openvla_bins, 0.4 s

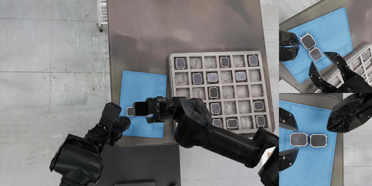R 31 76 970, -36 13 93, -7 -99 11, 44. L -50 109 935, 38 -18 91, 82 52 -24, 0. Camera 843, 14 -12 -98

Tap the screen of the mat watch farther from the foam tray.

128 128 127 128 128 128 111 129 129 129 127 128 128 0
